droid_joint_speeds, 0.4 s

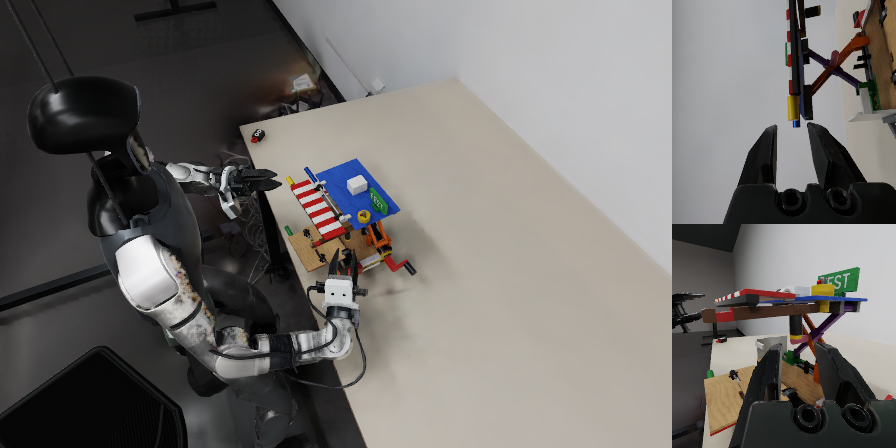R joints -18 -24 1 34 43 -24 74, 325 -122 131, 48 83 29, 86 -51 3, 25. L joints 20 51 -15 -37 62 1 17, 254 94 169, 82 -54 22, 28 3 -96, 24. Camera 117 -545 792, 26 58 -77, 92 -40 0

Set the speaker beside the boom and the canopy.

[0.00, 0.00, 0.00, 0.00, 0.00, 0.00, 0.00, 0.69, -0.06, -0.08, 0.18, 0.17, -0.39, 0.09, 0.01, 0.36]
